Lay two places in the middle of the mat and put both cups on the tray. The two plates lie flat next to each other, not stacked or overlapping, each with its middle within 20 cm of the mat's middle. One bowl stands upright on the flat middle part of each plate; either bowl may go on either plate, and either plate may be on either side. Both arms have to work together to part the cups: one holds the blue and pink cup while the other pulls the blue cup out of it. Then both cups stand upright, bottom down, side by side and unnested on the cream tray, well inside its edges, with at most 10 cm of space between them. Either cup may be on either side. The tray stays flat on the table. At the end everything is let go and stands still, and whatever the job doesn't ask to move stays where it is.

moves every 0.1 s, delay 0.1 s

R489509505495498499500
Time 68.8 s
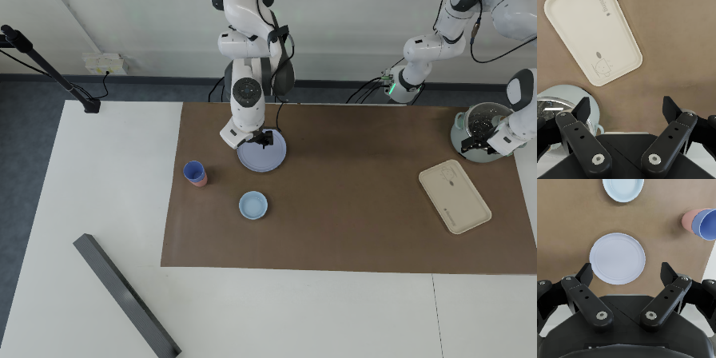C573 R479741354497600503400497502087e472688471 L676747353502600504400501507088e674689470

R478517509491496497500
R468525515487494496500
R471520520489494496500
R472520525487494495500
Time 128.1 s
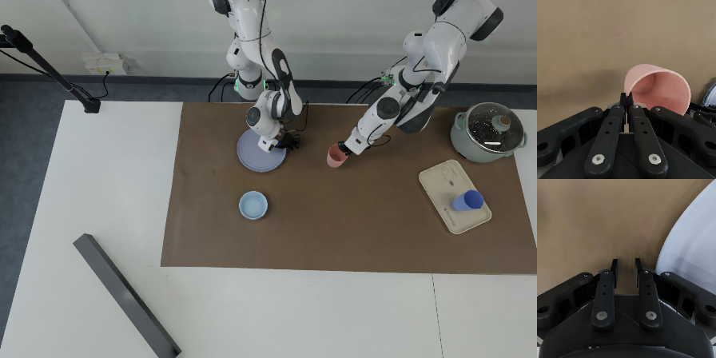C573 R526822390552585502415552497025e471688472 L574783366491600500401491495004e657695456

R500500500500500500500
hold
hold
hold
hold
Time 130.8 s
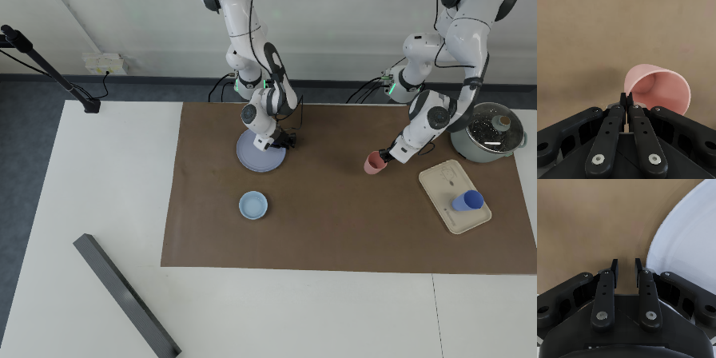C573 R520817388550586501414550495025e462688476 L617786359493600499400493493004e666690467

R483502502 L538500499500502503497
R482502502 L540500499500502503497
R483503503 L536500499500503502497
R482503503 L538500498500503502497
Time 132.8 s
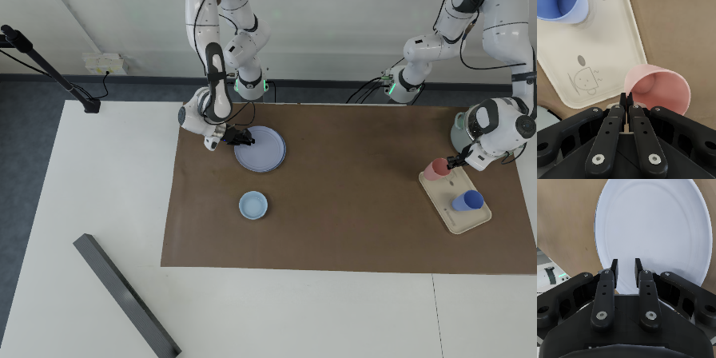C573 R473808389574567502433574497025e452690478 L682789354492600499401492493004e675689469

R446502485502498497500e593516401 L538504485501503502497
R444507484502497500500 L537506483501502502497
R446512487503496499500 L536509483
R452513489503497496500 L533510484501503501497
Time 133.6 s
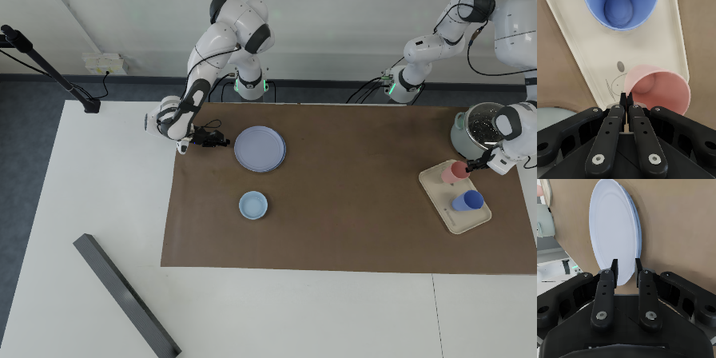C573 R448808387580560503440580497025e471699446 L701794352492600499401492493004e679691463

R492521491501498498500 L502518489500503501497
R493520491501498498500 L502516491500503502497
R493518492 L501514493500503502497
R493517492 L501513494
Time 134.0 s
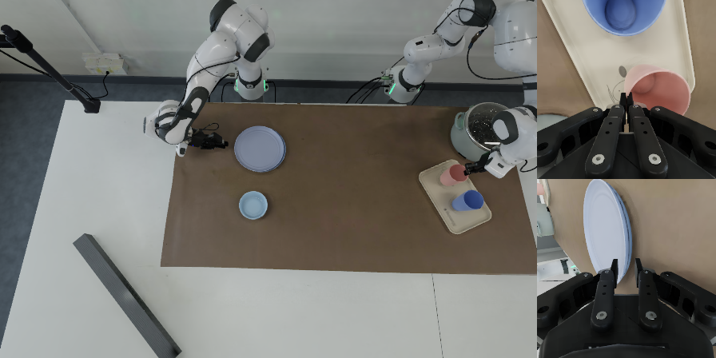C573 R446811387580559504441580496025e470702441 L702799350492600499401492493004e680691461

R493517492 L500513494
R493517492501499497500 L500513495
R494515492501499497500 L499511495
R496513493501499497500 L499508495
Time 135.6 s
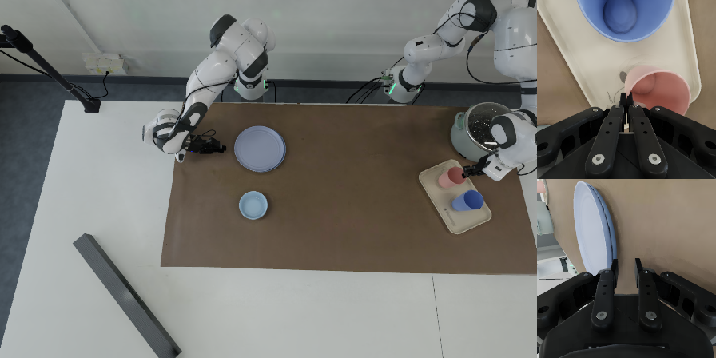C573 R444818385582557506443582497025e469709432 L702803349490600499401490496004e681692458

R501496501
R501496501
R501496501 L499500501
R501496501
R502497501 L499500501
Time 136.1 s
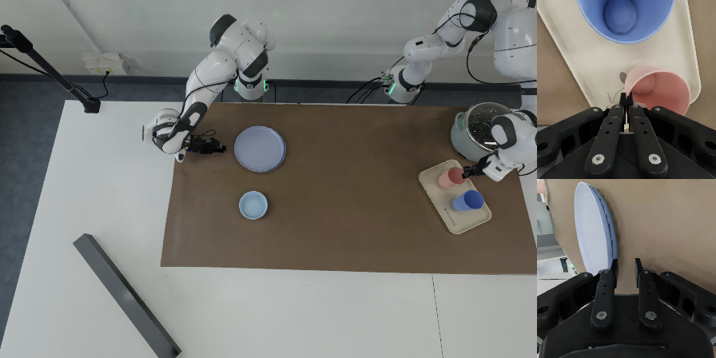C573 R444817384582557505443582496025e469709432 L702803349490600499401490496004e681693457

R502499502 L499500501
R502500502 L499500501
R502501503 L499500501
R501501502 L499500501
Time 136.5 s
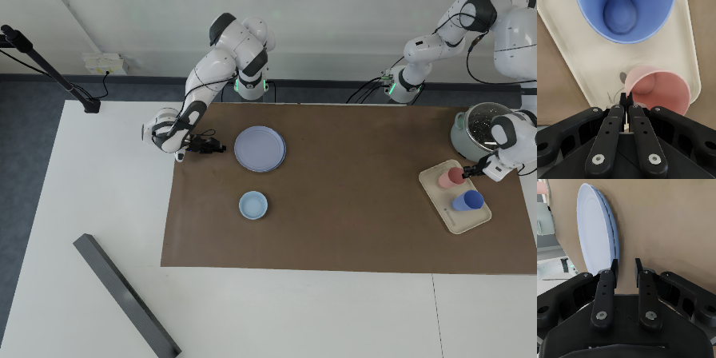C573 R444816384582557505443582496025e469708433 L702803349490600499401490496004e681693457

R501501502 L499500502
L499500502
hold
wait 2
R515501500 L499500502501499500533
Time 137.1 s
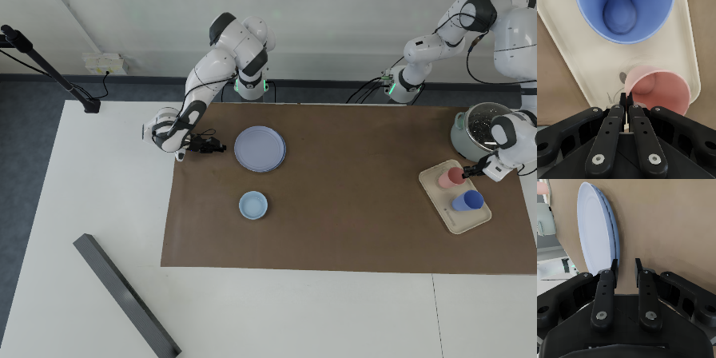C573 R444816385582557504444582496025e470708434 L702803349490600499401490496004e681693457

R530502501 L499500502501499500533
R543502501 L499500501501499500533
R536501500 L501499499500499499521
R529500499 L503498499499499499508
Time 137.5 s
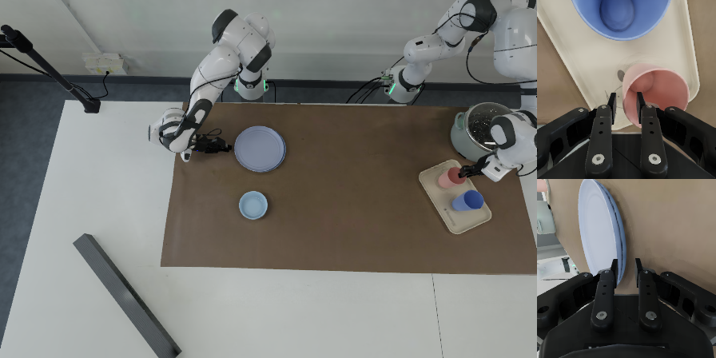C573 R454817386582557507443582496025e473705436 L701803349490599501401490495037e681693457

R520499499 L503498499
R513499498498503500500 L503498499
R510499497498503500500 L503498499
R507499496498503500500 L503483499
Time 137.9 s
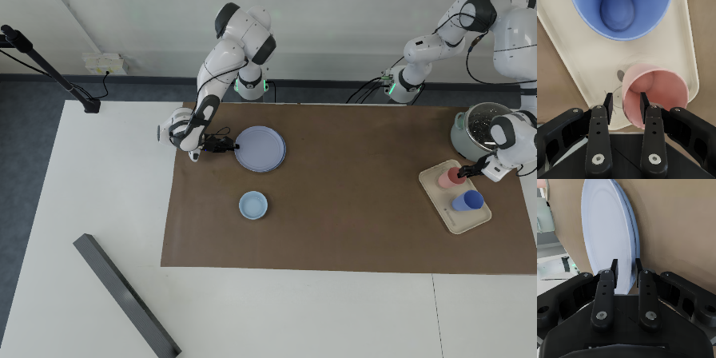C573 R459817387582557508443582496025e475703440 L701803349490599500401490495037e681693457

R506499495499503500500 L503468499
R505499494499503500500 L503455501
R505499494e498496505 L502459504
R504500494e498497504 L503457509
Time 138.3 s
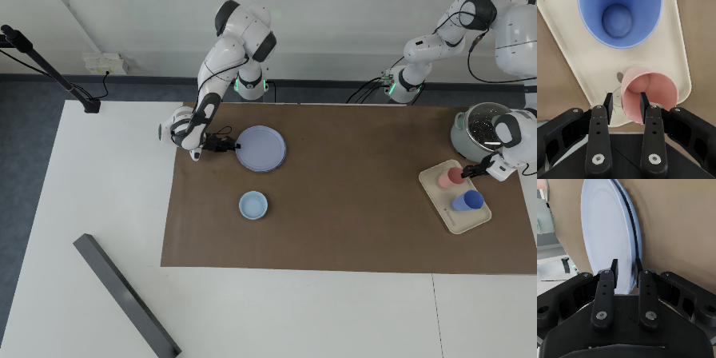C573 R460817387582558507443582497025e475702441 L701796347490599499401490495037e680692459

R504500495 L503457512
R503500495 L504468512
R503500495 L504467512501501499540
R503500495 L505469513501501498540
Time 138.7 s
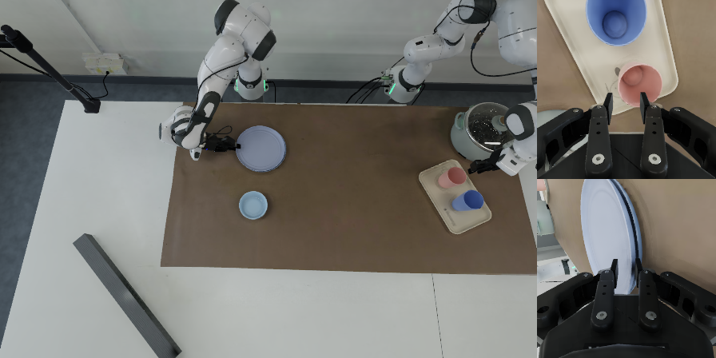C573 R460817387581558506442582497025e475701442 L701784348489599498401489495037e679691463

R503500495 L505469512502501498540
R502500497 L505478511502500498539
L505487509501500498527
R500501499500500500475 L505495508501500498514
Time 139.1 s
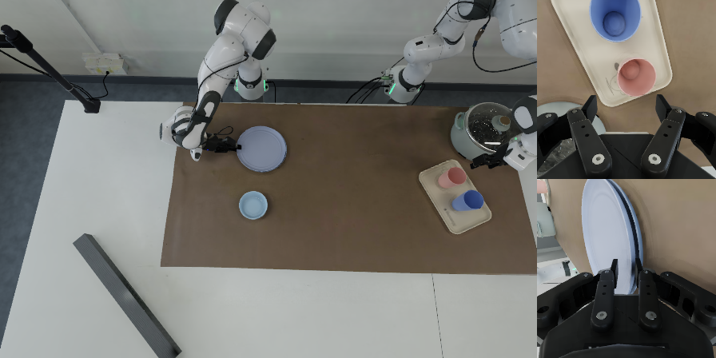C573 R461817385582557505443582497025e475701442 L701776350489599498401489495080e679690466

R499501500500500500475 L505499508
R499501500500500500476 L505499508
R499500500500500500491 L505499508
R498499500500500500492 L503499507
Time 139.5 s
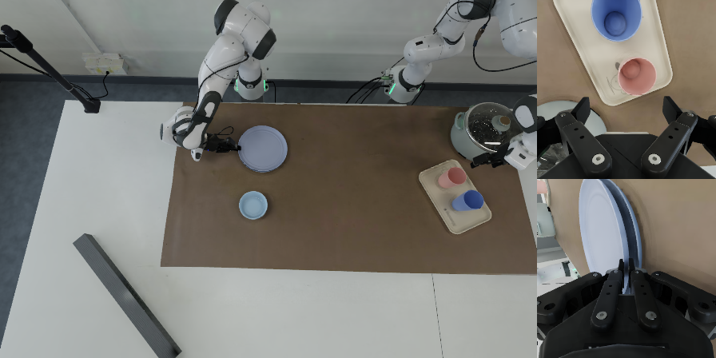C573 R462817385582557505443582497008e475701443 L701776350490599499401490495088e679690466

R497499500500500500492 L502498505
R497499500 L500499504
R497499500 L500500503
R497499500 L499501502
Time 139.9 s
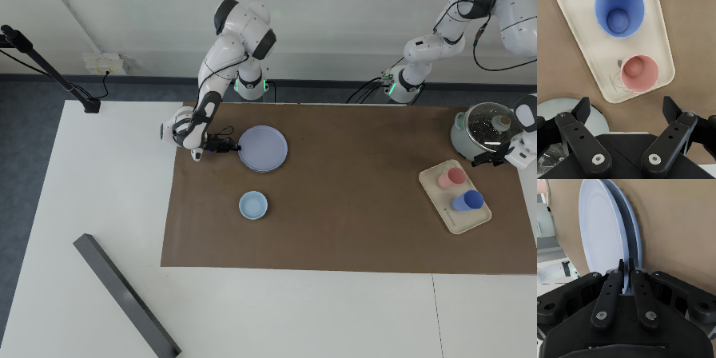C573 R462817385582557505443582497008e475701442 L702775351491600499401491495088e679690467

R497499500 L499502502
R498499500 L499502501
hold
R499493500
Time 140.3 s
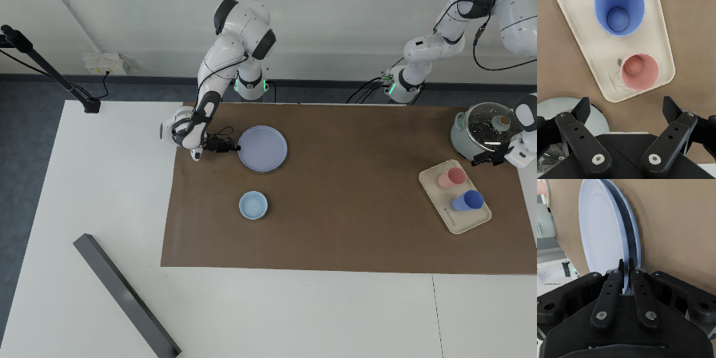C573 R461817385582558504443582497008e474701443 L702775352491600500401491495088e679690467

R499488500
R500484500
R502485501
R503484502
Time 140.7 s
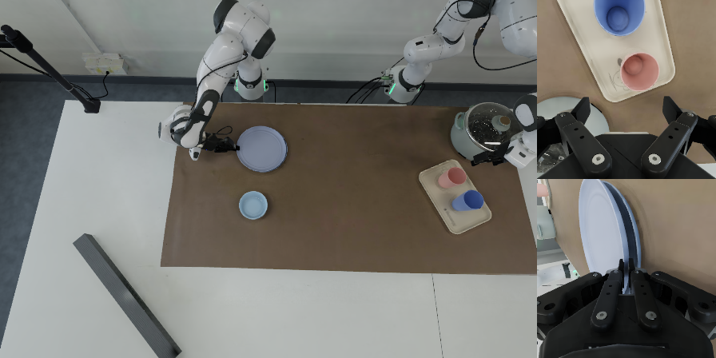C573 R460815385582558503442582497008e474700443 L702775352491600500401491495088e679690467

R504485504
R503486505502497500492
R503486506502497500492
R503486506502497500492
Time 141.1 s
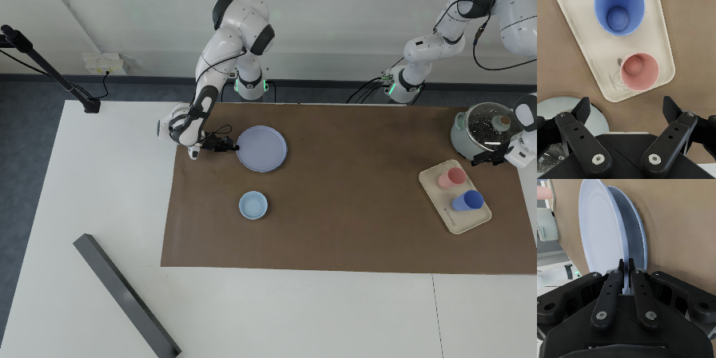C573 R460812384582557502443582497008e473699446 L702775352491600500401491495088e679690467

R503487506502497500492
R503490506502497500492
R503492506502497500492
R503494507502497500492
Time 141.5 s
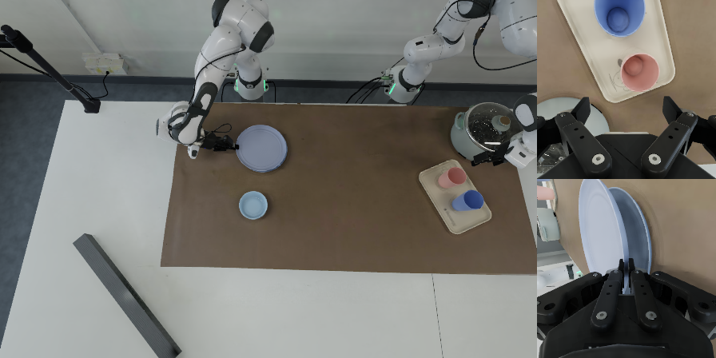C573 R460810384582557501443582497008e473698447 L702775352491600499401491495088e679690467

R503495507502497500492
R503495507502497500492
R503496505502497500492
R502497502
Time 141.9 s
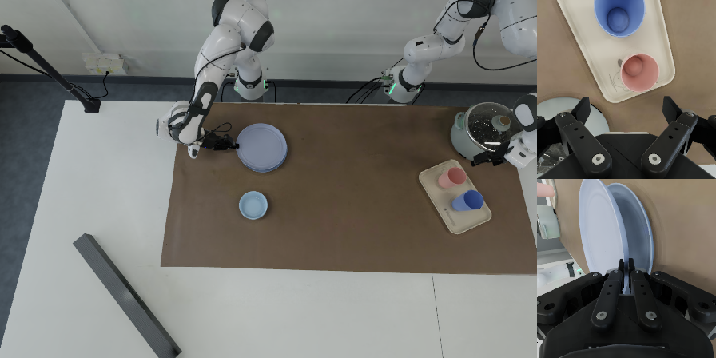C573 R461809385582557504443582497008e473697448 L702775351491600499401491495088e679690467

R501498501
Re498498503
hold
hold
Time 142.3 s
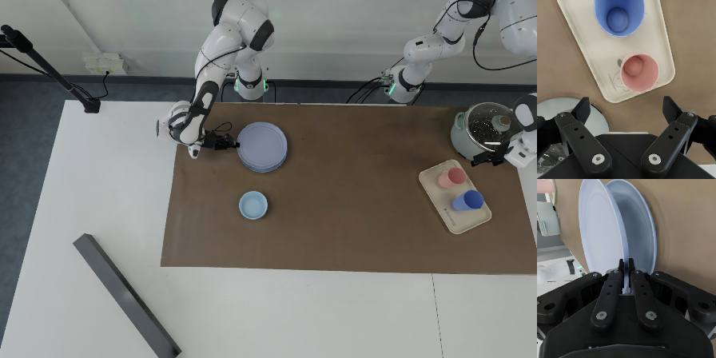C573 R461809386582557506443582497008e473697448 L702775351491600499401491495088e679690467

hold
hold
hold
R499502499
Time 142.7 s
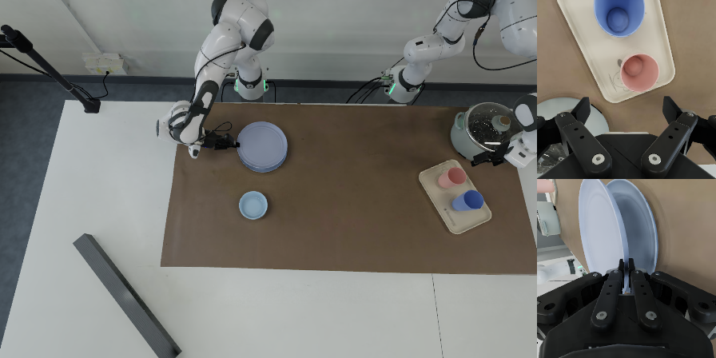C573 R461808386582557506443582497008e472697449 L702775351491600499401491495088e679690467

R499501499
R498501499
hold
hold
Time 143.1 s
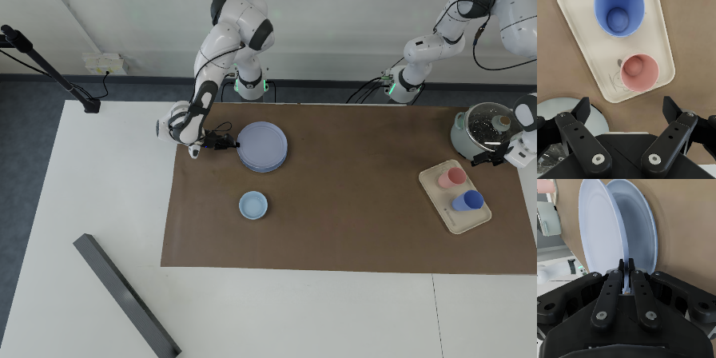C573 R461809386582557505443582497008e472697448 L702775351491600499401491495088e679690467

hold
hold
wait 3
R515501496
R529501492
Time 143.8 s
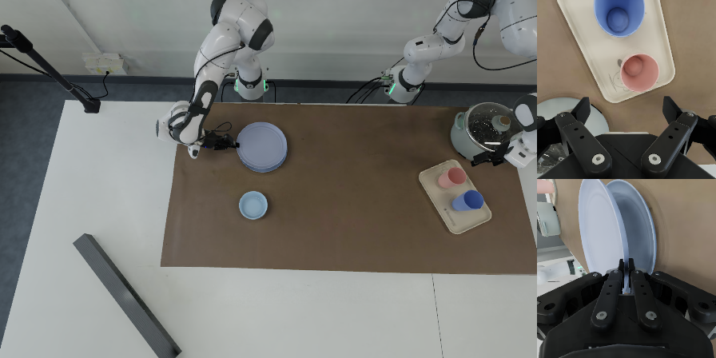C573 R461809385582557505443582497008e472697449 L702775351491600499401491495088e679690467

R543501488
R539501490
R542502490
R543502489498503498492
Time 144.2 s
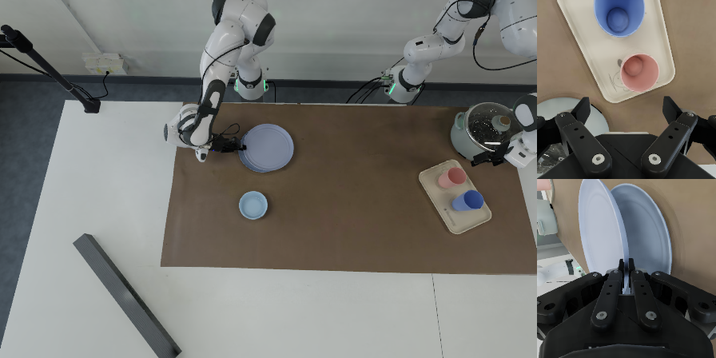C573 R470809382581559508441581496008e474696451 L702775351491600499401491495088e679690467

R547502488498504498492e502492516
R539502491499504498492e500493514
R541501492499504498492
R542500491499504497492
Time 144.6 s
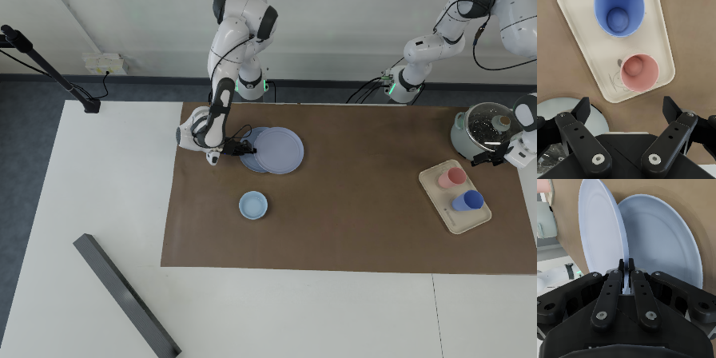C573 R482810378580560508441580496008e475694454 L702775351491600499401491495088e679690467

R547501489499503497492
R538502492499503498492
R539504492500503498492
R541504491500503498492
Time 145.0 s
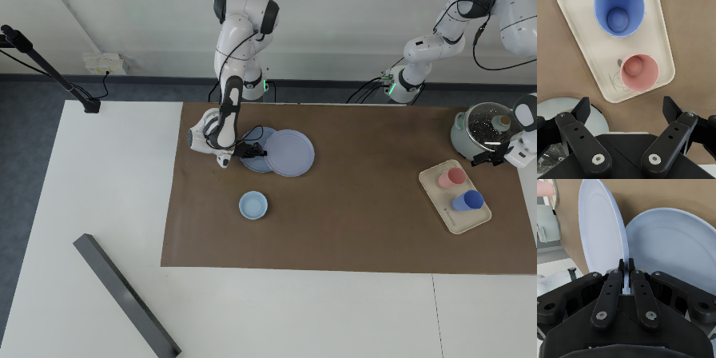C573 R494809375580559507441581495008e476693456 L702775351491600499401491495088e679690467

R546504489500503498492
R536504492500503499492
R537505492
R539504490499503499492
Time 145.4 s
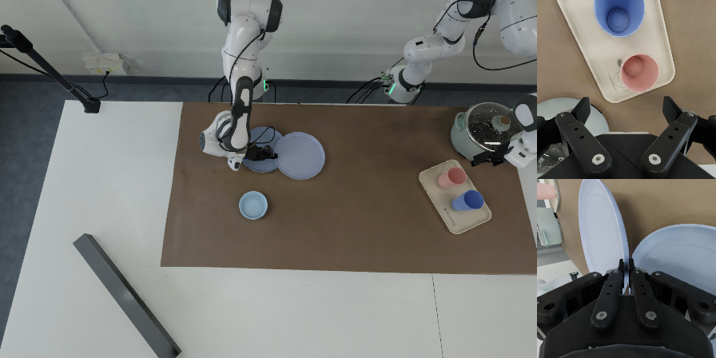C573 R504809373580559507441581496008e479693456 L702775351491600499401491495088e679690467

R545503487499503498492
R536503490
R536504489
R537505486
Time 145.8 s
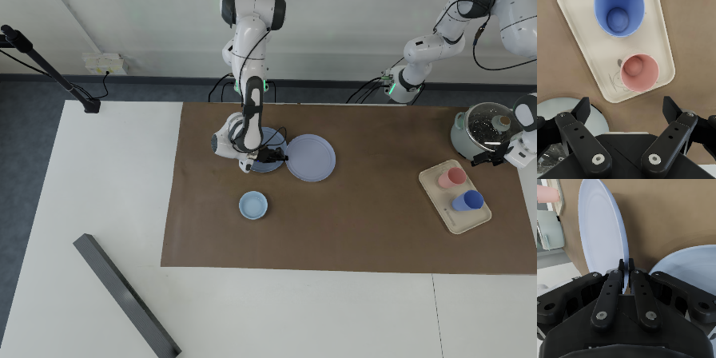C573 R516809370581558506442581495008e482694457 L702775351491600499401491495088e679690467

R543507484
R534509486
R536512486
R537514484
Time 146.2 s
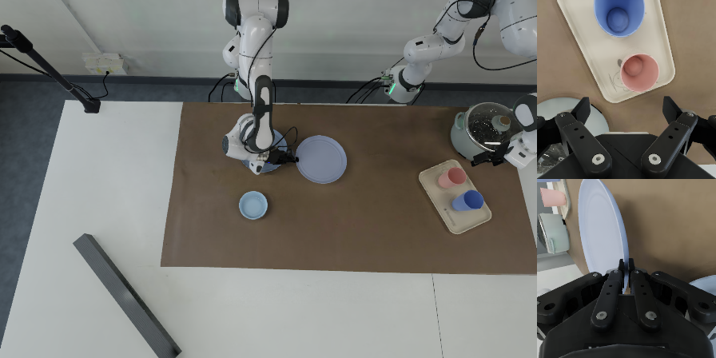C573 R527807368582557505443582495008e484694457 L702775351491600499401491495088e679690467

R542516481
R533517484
R535518484e524514484
R537518482e525515484
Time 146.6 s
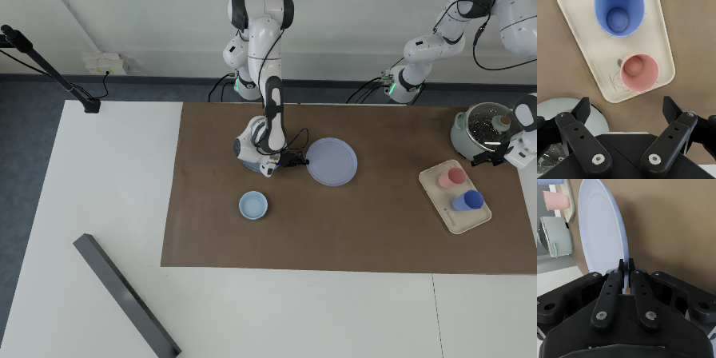C573 R540807365582557505443582495008e489696456 L702775351491600499401491495088e679690467

R543517481
R533516483
R533518483
R536519482
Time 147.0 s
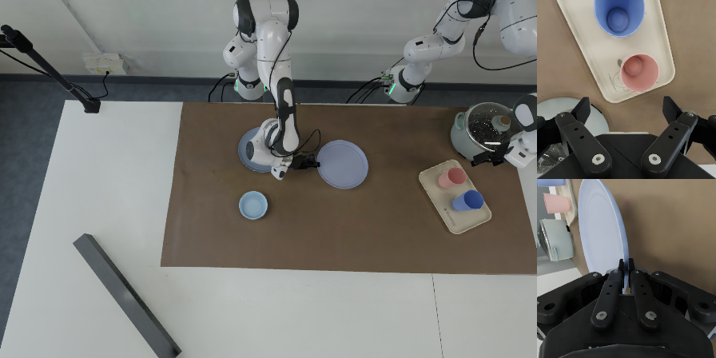C573 R551807361582557505443582495008e493698454 L702775351491600499401491495088e679690467

R542519480501502502492
R535520484
R538521483
R540521483
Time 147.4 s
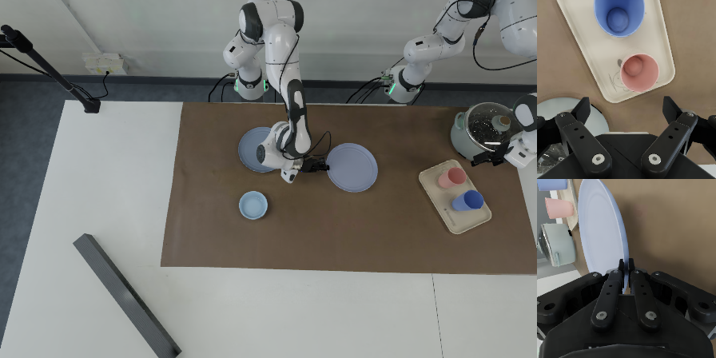C573 R562807358581558505442582496008e498700452 L702775351491600499401491495088e679690467

R545521481
R536521484
R538523484
R540523483
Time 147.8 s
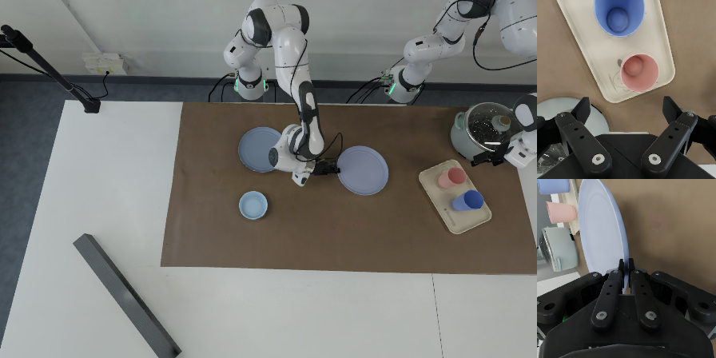C573 R573807355581558505442581496008e503704450 L702775351491600499401491495088e679690467

R542523482
R537523484e524525484
R528531487e522525483
R520536489
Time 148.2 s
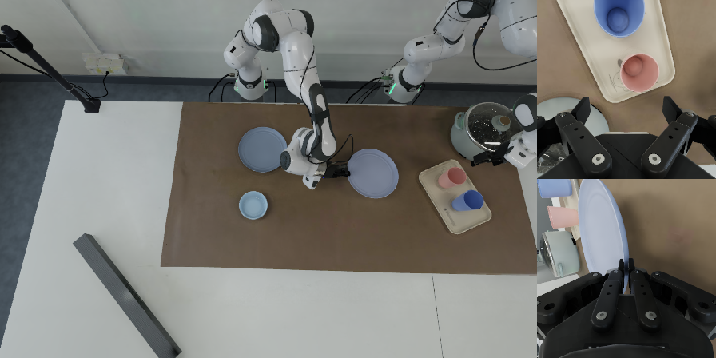C573 R583808352581559505441581496008e507707448 L702775351491600499401491495088e679690467

R512539490
R509538491
R508535491
R508532492
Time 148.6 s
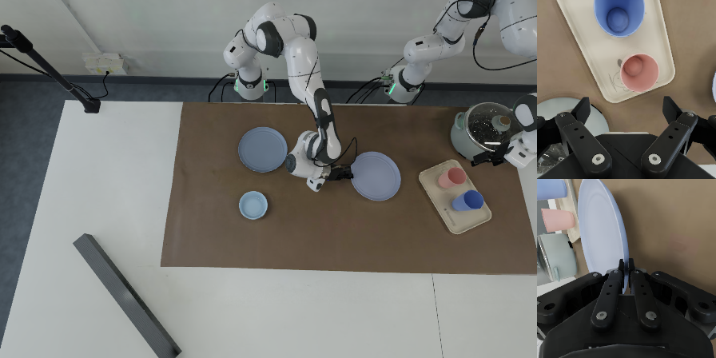C573 R586813351581559505441581497008e510710446 L702775351491600499401491495088e679690467

R508530493
R507530494
R507530494
R506529494
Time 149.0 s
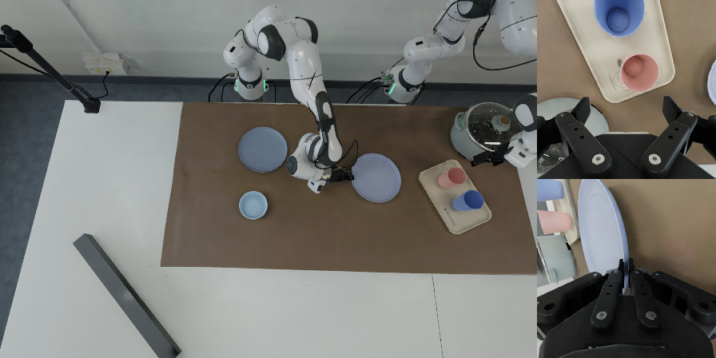C573 R587815350581559505441581498008e511712445 L702775351491600499401491495088e679690467

R505527495
R504524495
R503523496
R503521496
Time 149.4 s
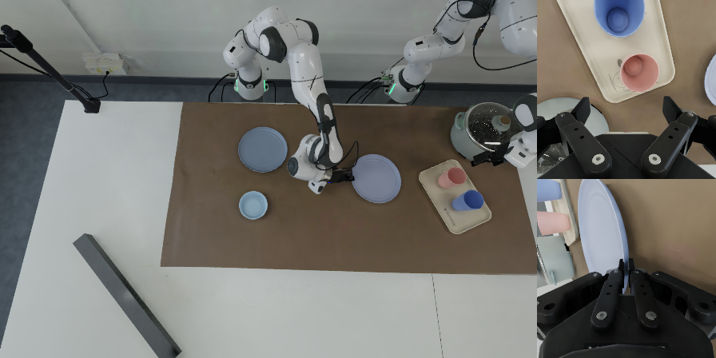C573 R588817350580559505441581498008e512714444 L702775351491600499401491495088e679690467

R502521496
R502520497
R501516498
R501508498
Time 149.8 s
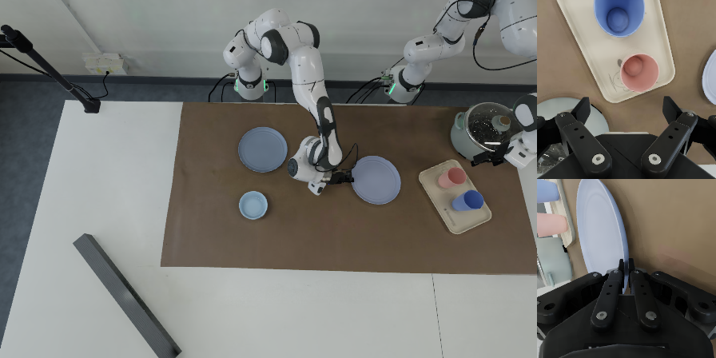C573 R588821349581559504441581498008e513715443 L702775351491600499401491495088e679690467

hold
R500497500
R499497501
R499498502
